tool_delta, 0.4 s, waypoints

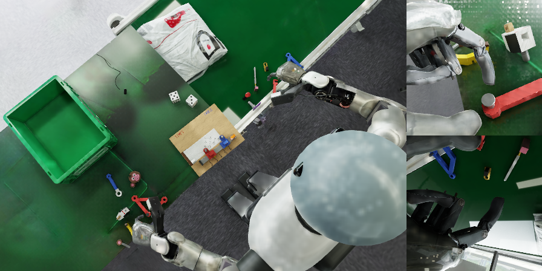R 304 1107 423, -25 97 2, -66 -18 73, 55, tips 96 90 104, 39 160 136, 15 103 70, -4 109 76, -20 105 68. L -245 1190 -133, -3 96 29, 100 3 2, 31, tips 94 -105 96, 41 -145 134, 15 -101 70, -3 -112 70, -17 -107 70. Camera 1236, -1 98 18, 100 1 0

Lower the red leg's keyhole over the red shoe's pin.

R500500500500500500504t500501500i500500500 L516513494496488527507t500500500i500499500m500500500
